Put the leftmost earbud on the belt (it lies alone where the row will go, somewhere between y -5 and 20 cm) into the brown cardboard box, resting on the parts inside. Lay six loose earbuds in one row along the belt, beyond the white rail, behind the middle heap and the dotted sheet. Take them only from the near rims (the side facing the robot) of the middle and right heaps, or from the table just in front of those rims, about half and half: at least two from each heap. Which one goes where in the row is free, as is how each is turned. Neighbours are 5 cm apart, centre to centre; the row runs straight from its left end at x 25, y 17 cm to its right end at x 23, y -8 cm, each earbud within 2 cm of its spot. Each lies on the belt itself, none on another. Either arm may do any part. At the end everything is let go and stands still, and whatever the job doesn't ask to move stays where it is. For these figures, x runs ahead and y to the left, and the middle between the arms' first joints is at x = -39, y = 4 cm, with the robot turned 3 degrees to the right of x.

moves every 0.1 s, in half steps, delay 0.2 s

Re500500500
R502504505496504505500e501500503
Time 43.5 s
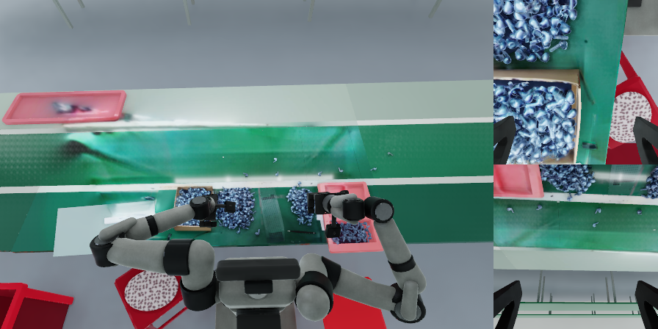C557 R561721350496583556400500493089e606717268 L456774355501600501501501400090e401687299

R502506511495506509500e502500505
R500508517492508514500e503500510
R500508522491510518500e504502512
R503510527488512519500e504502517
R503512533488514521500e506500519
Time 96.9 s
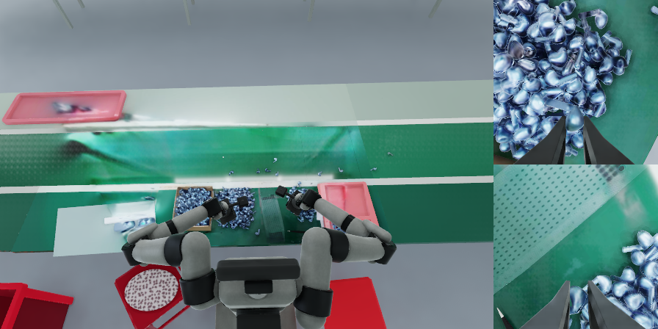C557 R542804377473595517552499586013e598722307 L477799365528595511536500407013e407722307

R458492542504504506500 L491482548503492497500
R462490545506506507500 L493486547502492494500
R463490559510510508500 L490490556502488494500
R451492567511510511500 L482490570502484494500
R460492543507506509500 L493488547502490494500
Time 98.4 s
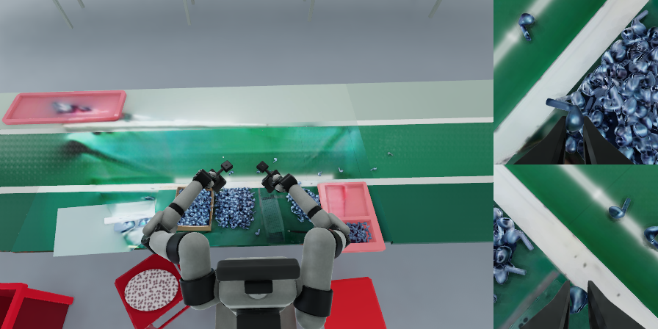C557 R513803412458581540569500572013e572742321 L464798406531591528567500426013e419729319

R448490564513512511500 L479512571505484498500
R456486543510506508500 L494500549505490498500
R460492545511506506500 L499506547506492496500
R459498557511508506500 L492520555506490496500
R452500559510508508500 L485530556505488498500
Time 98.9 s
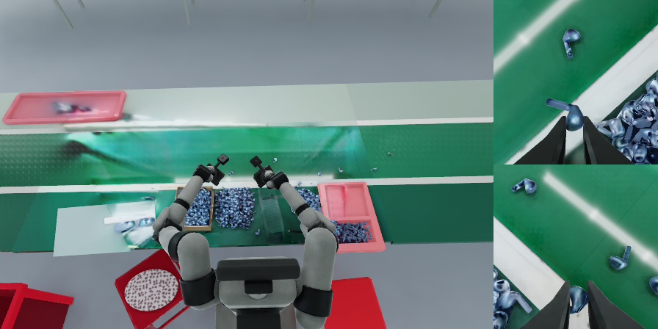C557 R503805422456576549575500567013e560745326 L461801419531589534575499433013e426731324

R455488545510504508500 L497516542503494497500
R468494535509504505500 L508510531503498497500
R478506530506504502500 L503512525
R484514524 L500518517503498499500
R480508520503500503500 L501514513
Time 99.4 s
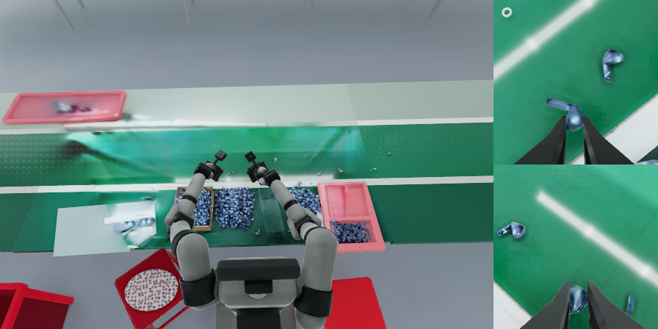C557 R496808432456571555578500563013e548743331 L458808428530588538579500439013e436732330

R480496520507500505500 L503508514
R486490514 L502500511
R492496510 L503496510
R498500510 L501498509
R495502507 L502502507
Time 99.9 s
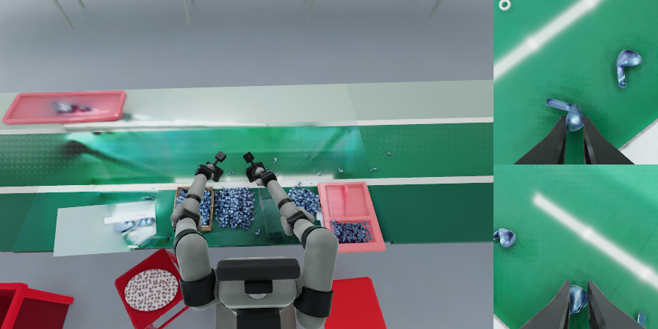C557 R494811435457570557579499561013e542740333 L457813430530587539580499440013e441731333

R491500507 L502504507
R493496508 L502498507
R496500505 L502496507
R496500505 L502496507
R497500503500500500526 L502496507502500501526
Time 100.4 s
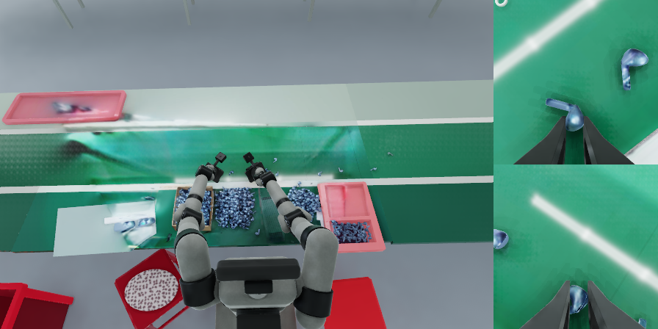C557 R493813436457569558579499561013e539739334 L457815430530587539580500440013e443731334

R497500501500498500526 L500492506502500501526
R499496502500498500517 L500490506502500501517
R498492506 L498492506
R498492506 L499490508
R498492506 L500492504
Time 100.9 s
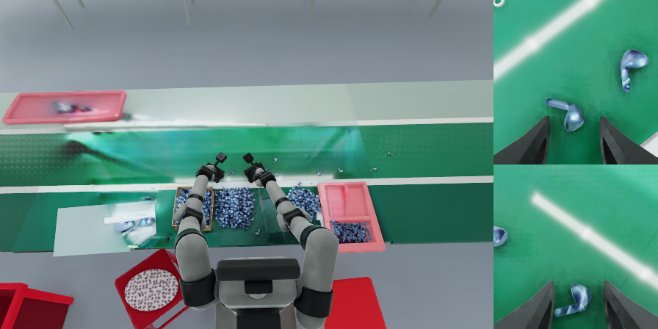C557 R493814436457570557579499561038e538738335 L458816430530587539580500440037e444731334

R498492506 L497494503
R499492504 L500496504
R499496502
L497504497
hold
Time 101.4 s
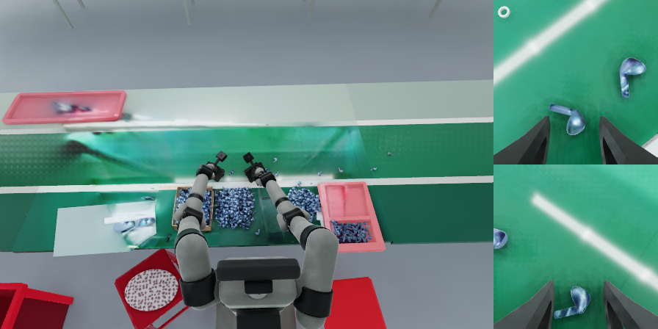C557 R493814436456570557579499562038e538738335 L458814432530587540580500440037e444731334

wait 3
R498496499 L500494500
R498490499 L500488500
R502482501 L500480500
R506482500 L496478499
R511478500 L495470496
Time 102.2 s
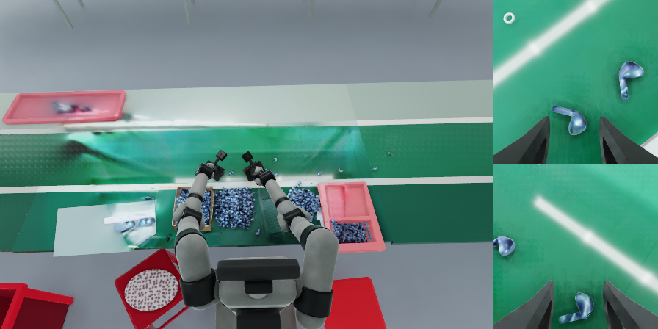C557 R492811436455569557578499563038e539738335 L458812432530587540580501439037e443730334

R510474497 L495466492
R515464495499504497500 L494456481497516501500
R519456494497504497500 L494456470494530504500
R538460484495504496540 L488460463492532505500
R559464475496504494540 L488454474496532505500
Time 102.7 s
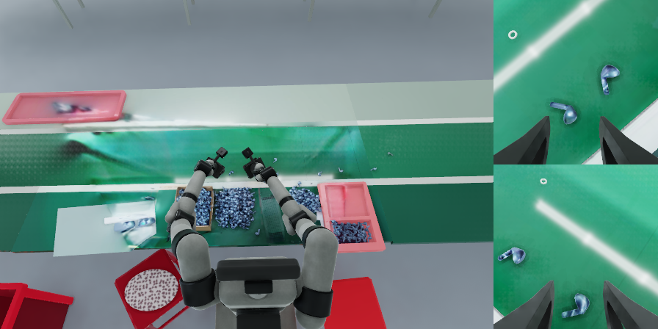C557 R492802436455569557578500562038e545740333 L459804429533587537574500433037e435729331

R555482480498504495536 L494468483497524503500
R559498473494504493517 L494480481497520503500
R565496465491504495508 L498480476496524505500
R572486467496504494500 L498478476496526505500
R576490469495506492500 L494476481498526506500
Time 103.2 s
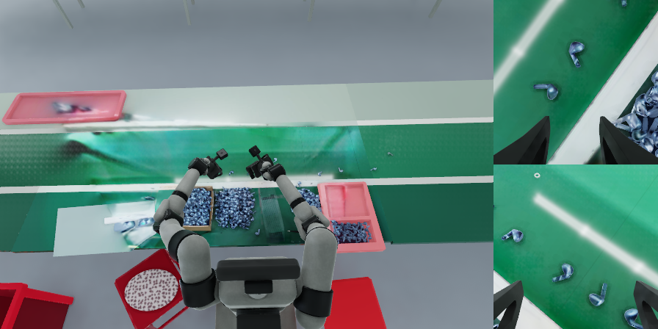C557 R502794431457572555579500561087e557742329 L459797422537590524557498418037e427723329

R575492464494506493500 L494478481498528506500
R575490466494506493500 L496482477498528506500
R577490467494504493500 L496484477498526506500
R575488466494504493500 L496484477500526506500
R573488466495504496500 L495486479500526506500
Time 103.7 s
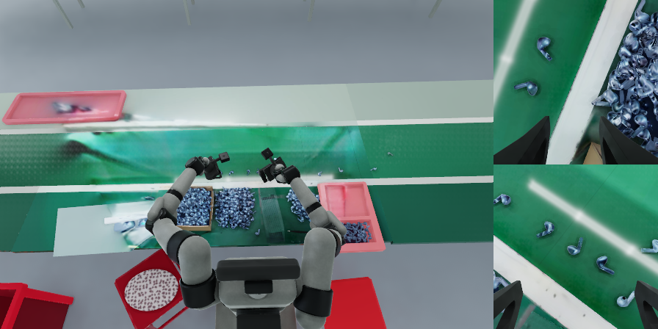C557 R518790422462576553580499559088e571743322 L459792416539591512536497407037e423717328

R573488466497504497500 L496488477498526506500
R572490463 L494488476498526506500
R570492462494502498500 L496488477498528506500
R543498476 L495488473499532508495
R517504489 L497490469498536510495
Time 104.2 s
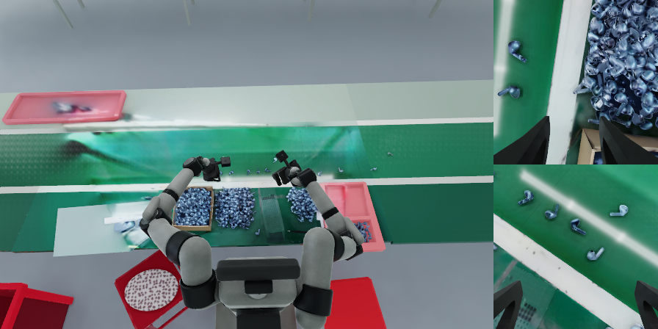C557 R535785415464577552582499558088e583741314 L459790410537593502514497401037e420714326

R498502495 L498490465498540510492
R498502495 L496492466501540509493
R498502495 L496492466501540509495
R499502497 L494494466500538511500
L496496466500538511500
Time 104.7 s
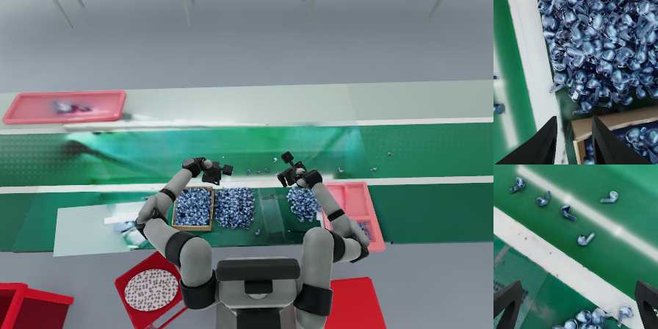C557 R539785413466578552582498557088e586740312 L460788402529595490481496402026e418710325

L496496466501540509500
L494498466503540510500
L494498464503540510500
L496498464503540510500
L496500466503538510500
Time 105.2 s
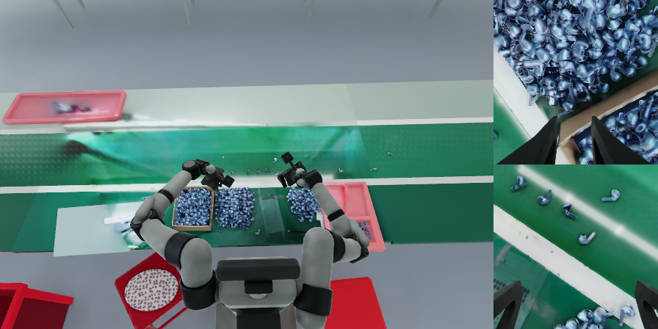C557 R539785413466579551582499557088e586740312 L460788393518597484449495414025e416707323

L494502466505538510500
L494504464505540508500
L496504464506540507500
L496504466506538507500
L496506466506538507500
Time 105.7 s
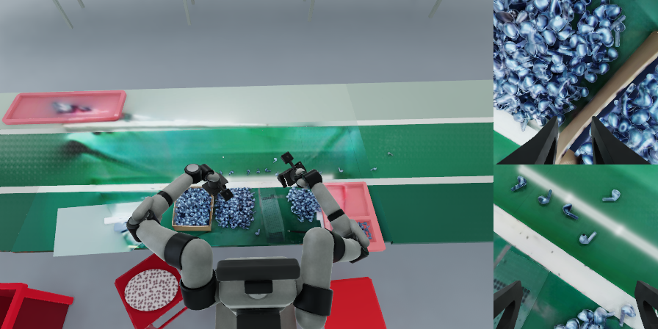C557 R539785413466579551582499557088e586740312 L460789384505598483422493437025e414705321

L496508464508538507500
L497512463508540507500
L498512461507540505500
L498514461507538503500
L496518460507538505500
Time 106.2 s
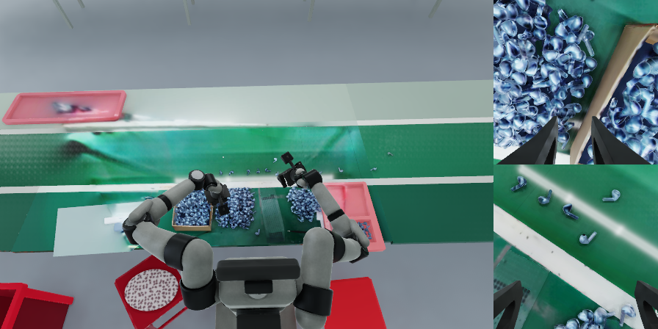C557 R539785413466579551582499557088e586740312 L461791375495599489406491467025e412703319

L498528454507538505500
L500534455507536503500
L498526465504524501500
L497528475500510500500e499504497
L497530484500506500500
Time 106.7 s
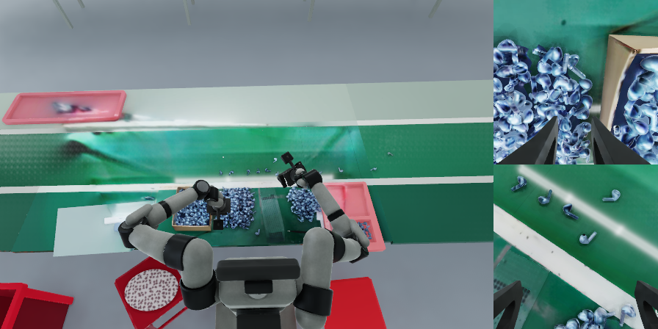C557 R539785413466579551582499557088e586740312 L461797365489599499401489498025e410703316

L498530489
L498526493502502501500
L501522492
L500520489500502500500
L499518491
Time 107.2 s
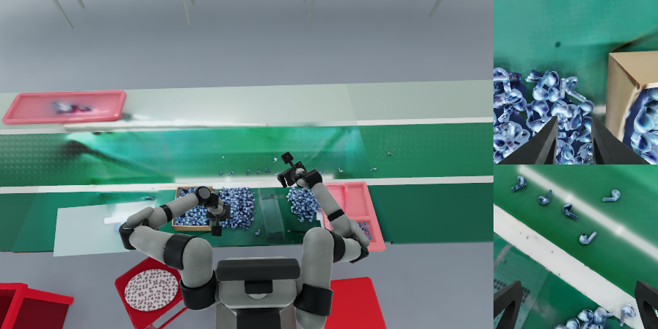C557 R539785413466579551582499557088e586740312 L460802362489599500401489503025e410705315

L500516494
L501516492500502500500
L501516492
L499514491
L500510494
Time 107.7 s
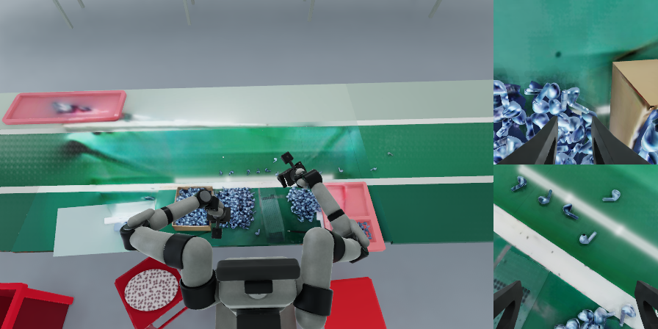C557 R539785413466579551582499557088e586740312 L460805361489599501401489505025e410706315

L501506498
L501504498
L500504500
L498504499
L498504499
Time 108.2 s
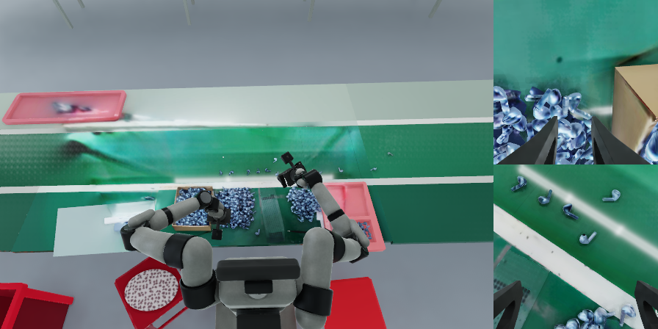C557 R539785413466579551582499557088e586740312 L460806360489599501401489505025e410707315

hold
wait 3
L498514499500516500500
L498524499500526500500
L500526496497524501500
L503520497498514499500
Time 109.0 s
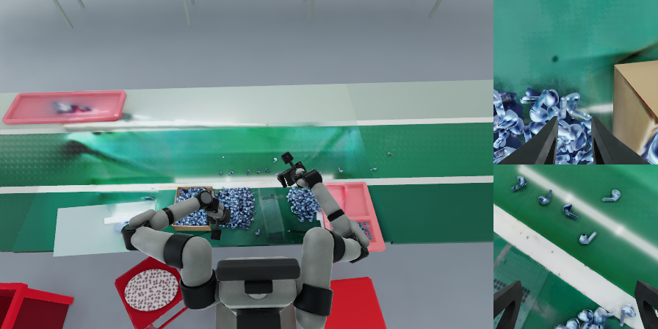C557 R539785413466579551582499557088e586740312 L460809361489599502401489511025e410708315

L503516499500506500500
L501514498
L500510500
L500510500498502499500
L499506502
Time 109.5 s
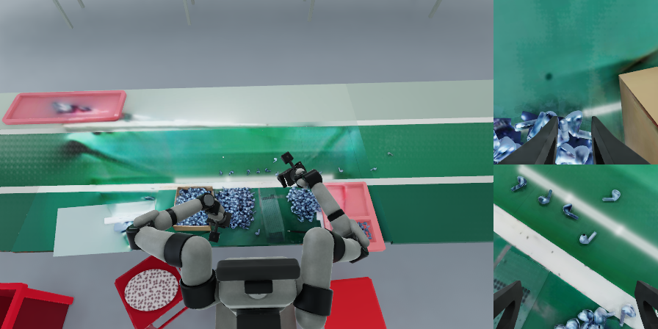C557 R539785413466579551582499557088e586740312 L460813360489599503403489520025e412711316

L501506498
L503508499
L500506500
L500502500500500500495
L500502500500500500495
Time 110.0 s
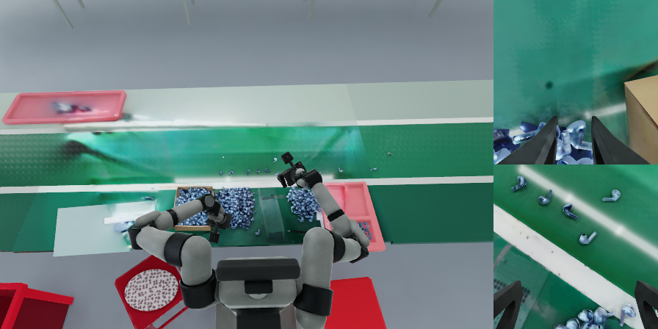C557 R539785413466579551582499557088e586740312 L460816359489599502403489520025e413713317

L497500501500500500492
L496500500500500500492
L496500500500500500493
L497500501500500500495
L498500499500500500495
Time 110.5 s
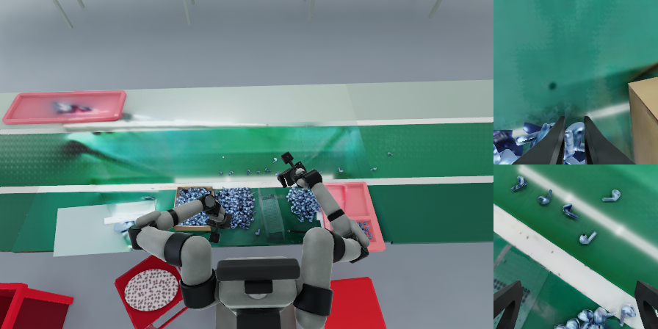C557 R539785413466579551582499557088e586740312 L461816359490599502403490521014e413713317

L498502499500500500495
L500500500500500500506
hold
hold
hold
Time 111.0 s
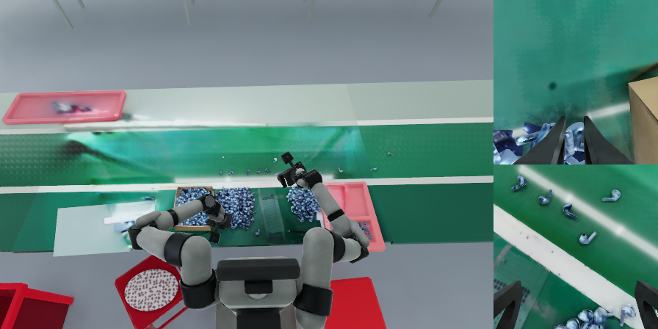C557 R539785413466579551582499557088e586740312 L461816359490599502403490521014e413713317

L500484500
L499466502
L502440511499492502500
L509422527497484501500
L514428542496474499500
L513442552494466498500
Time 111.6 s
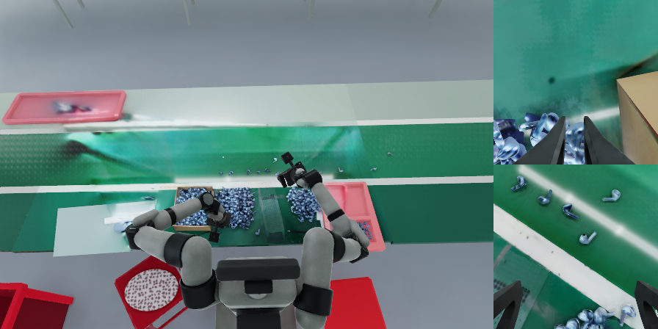C557 R539785413466579551582499557088e586740312 L460810359489599499402489517014e412710317

L511460551492462499500
L518468548492462499500
L522472545493462497500
L520474544493464497500
L518478543493464495500
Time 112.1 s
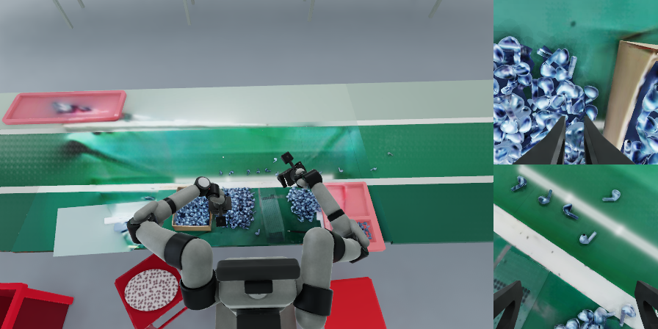C557 R539785413466579551582499557088e586740312 L462800369492599488401490486014e414706321

L520480544493462495500
L519482541491462495500
L520484537492462493500
L520486537493462491500
L518490532492462493500
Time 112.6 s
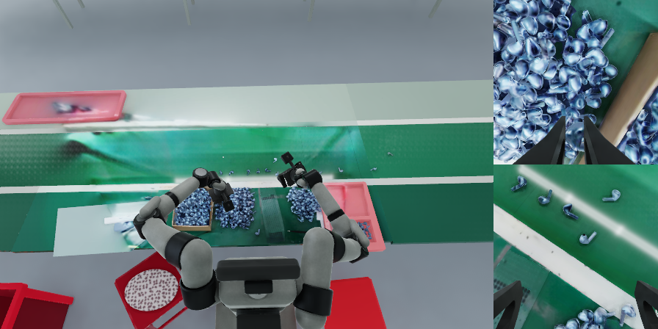C557 R539785413466579551582499557088e586740312 L465796380500598480411491454014e418708324

L518492532492462493500
L520492531493464491500
L520492531493462489500
L518494530493462489500
L520494533495462490500
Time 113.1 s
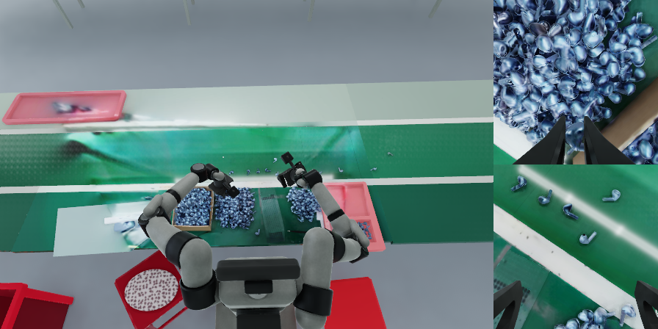C557 R539785413466579551582499557088e586740312 L468794388514596477432493427014e421710326

L521494534496462488500
L521494534498462489500
L519496535498462489500
L520496533498462489500
L521496534499462487500
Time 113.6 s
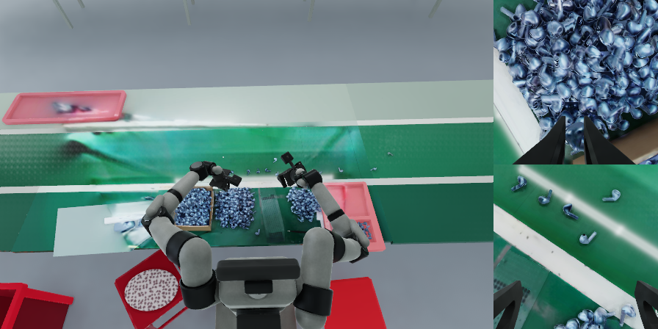C557 R539785413466579551582499557088e586740312 L470794397529594481460494409014e422713327

L521496534499462487500
L519498535500462487500
L519498535500462487500
L521498534500462487500
L521498536502462488500
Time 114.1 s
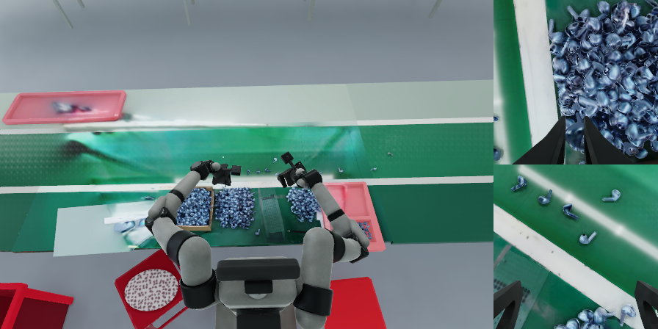C557 R539785413466579551582499557088e586740312 L473795405542591494493496400014e424716328

L523500536502462488500
L523500536502464488500
L527500536504464489500
L522502538504462489500
L523504536504462489500
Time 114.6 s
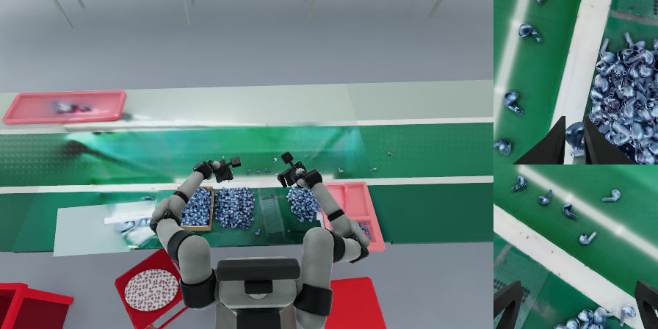C557 R539785413466579551582499557088e586740312 L475796415548587512527498404014e426721328

L526506540507464488500
L526510540506464489500
L524516539504462489500
L528516540506462489500
L529524543506462489500
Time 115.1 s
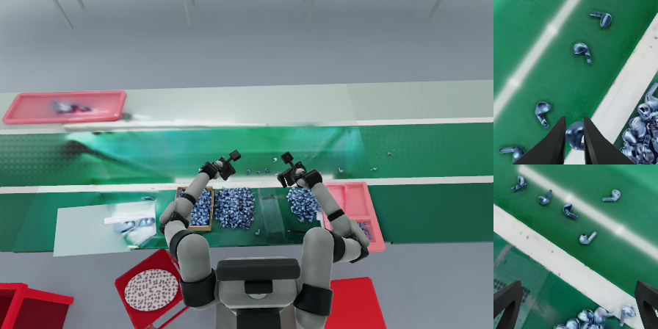C557 R539785413466579551582499557088e586740312 L477798425546582534558500419014e432729329

L529530541506466489500
L525520524505480493500
L521518517503492497500
L514516520503496497500
L510518519503496499500
